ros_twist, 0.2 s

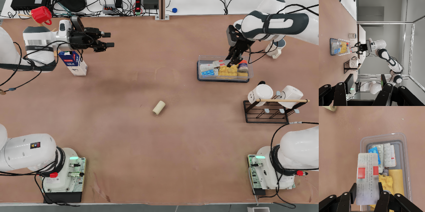R 509 -348 145, -19 27 -94, 98 -6 -21, 46. L 503 248 343, 2 -100 0, 0 0 100, 61. Camera -85 18 1038, 36 1 -93, 0 -100 -2

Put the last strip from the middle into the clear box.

right_twist: {linear: {x: 0.004, y: -0.128, z: -0.002}, angular: {x: -0.03, y: 0.06, z: -0.12}}
right_gripper: {position: 0.006}
left_twist: {linear: {x: 0.000, y: 0.000, z: 0.000}, angular: {x: 0.00, y: 0.00, z: 0.00}}
left_gripper: {position: 0.060}
